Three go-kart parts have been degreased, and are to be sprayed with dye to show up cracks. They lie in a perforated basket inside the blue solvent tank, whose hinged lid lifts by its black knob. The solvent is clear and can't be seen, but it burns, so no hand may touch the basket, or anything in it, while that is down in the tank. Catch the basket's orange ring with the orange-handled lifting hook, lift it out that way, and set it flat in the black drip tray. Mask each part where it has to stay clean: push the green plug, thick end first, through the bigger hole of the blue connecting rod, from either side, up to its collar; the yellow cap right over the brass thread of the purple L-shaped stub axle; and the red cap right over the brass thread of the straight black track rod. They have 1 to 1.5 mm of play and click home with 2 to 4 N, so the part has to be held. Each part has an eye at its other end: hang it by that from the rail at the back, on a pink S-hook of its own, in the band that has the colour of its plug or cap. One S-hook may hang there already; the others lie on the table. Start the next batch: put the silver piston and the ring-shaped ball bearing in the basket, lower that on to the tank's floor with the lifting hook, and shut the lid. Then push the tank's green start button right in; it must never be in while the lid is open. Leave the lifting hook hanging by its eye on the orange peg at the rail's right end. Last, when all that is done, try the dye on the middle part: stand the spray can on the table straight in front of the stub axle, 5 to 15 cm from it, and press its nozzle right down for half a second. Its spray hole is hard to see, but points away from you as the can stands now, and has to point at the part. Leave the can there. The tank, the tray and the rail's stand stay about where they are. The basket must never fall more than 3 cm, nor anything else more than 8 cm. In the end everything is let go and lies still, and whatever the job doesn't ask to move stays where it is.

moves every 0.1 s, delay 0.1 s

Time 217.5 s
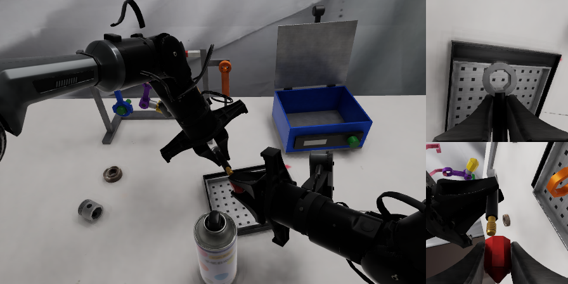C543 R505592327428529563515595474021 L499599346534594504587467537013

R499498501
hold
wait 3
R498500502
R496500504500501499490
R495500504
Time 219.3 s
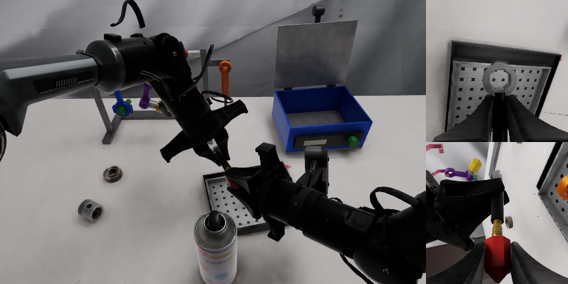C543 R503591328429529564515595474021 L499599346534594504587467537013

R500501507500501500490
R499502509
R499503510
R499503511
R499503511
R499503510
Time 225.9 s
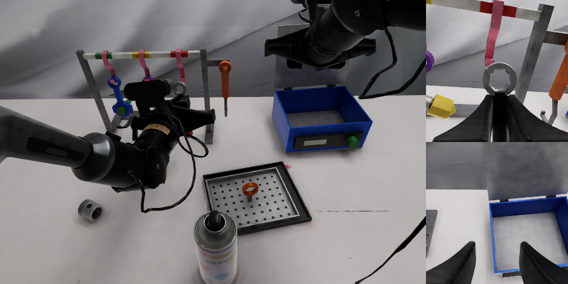C543 R539564372501572569600502497038 L479583377515514598598487487013

R500505499497501499500 L495500514515494509490
R499504500 L497499513512496506490
R499503500 L499499512507497504490
R499502500 L501500511504499502490
L501500511
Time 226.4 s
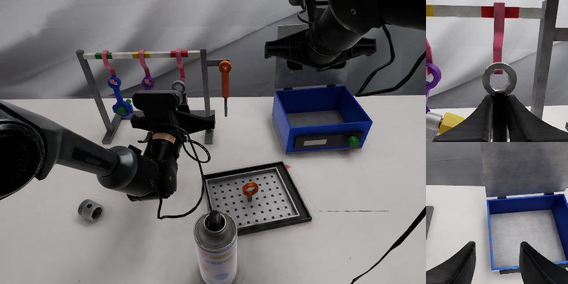C543 R539565371503574568600500496038 L478584381509499600600498491013

L500501511
L502502511
L503503508
L503504505
L503505503
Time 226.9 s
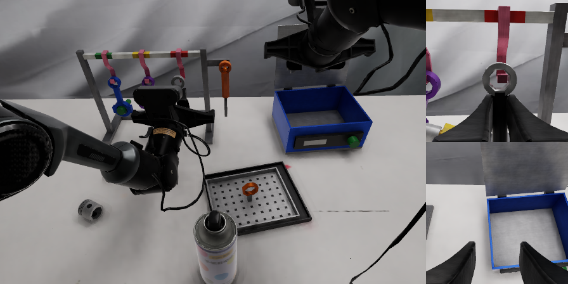C543 R539565371503574567600500496038 L477583385508497600600498492013

L503505503
L503504502
L503504502
L502503502
L501502501
hold
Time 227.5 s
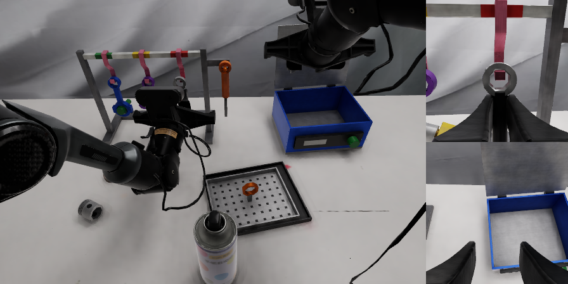C543 R539565371503574567600500496038 L478584385508498600600499492013

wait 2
L501500502
L501500503
L501500504
L501500504
L501500503
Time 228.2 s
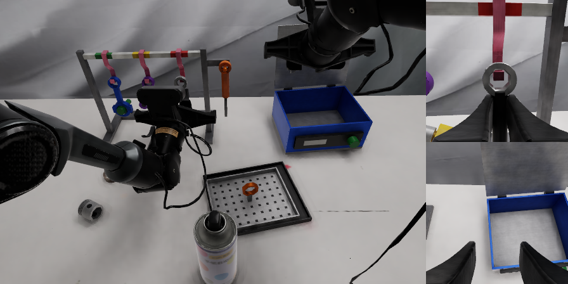C543 R539565371503574567600500496038 L478584386508498600600499492013

hold
hold
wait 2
L500500503
L500501505
L500501507
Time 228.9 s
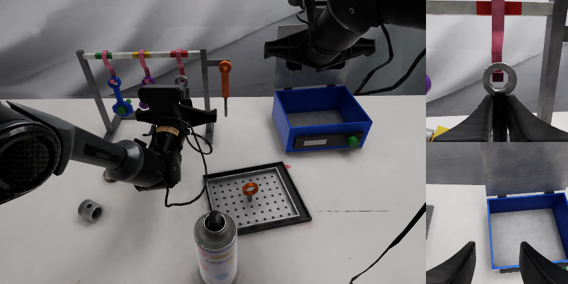C543 R539565371503574567600500496038 L479584388508498600600499492013

L500502508
L500501508
L501501508
L501501506
L500500503
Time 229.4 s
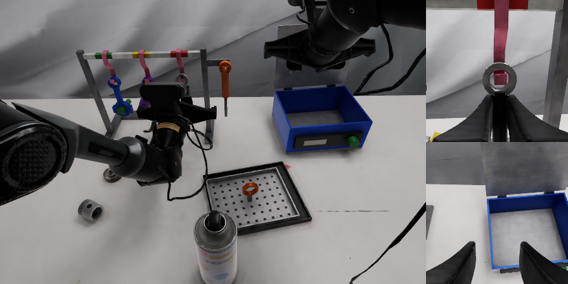C543 R539565371503574567600500496038 L479585391508498600600499492013

hold
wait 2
L502502499
L504504498
L504505499
L502505499
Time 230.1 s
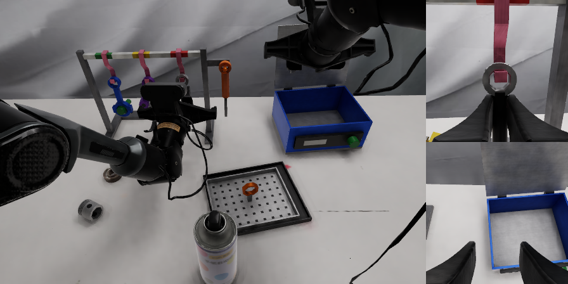C543 R539565371503574567600500496038 L479586391508498600600499492013

L501503499
L501502499
L501502499
L501502499
L501502498
L501502498
L501502498
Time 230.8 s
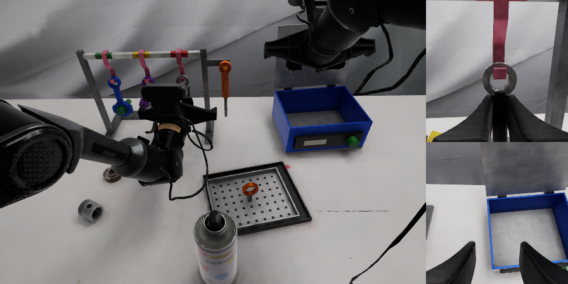C543 R539565371503574567600500496038 L479586391508498600600499492013

L501502499
L500502499
L500502499
hold
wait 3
L500501500500500500520
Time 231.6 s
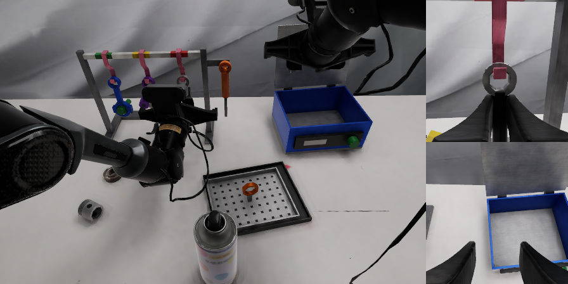C543 R539565371503574567600500496038 L479586391508497600600500492013

L500501500500500500520
L500501500500500500514
hold
hold
hold
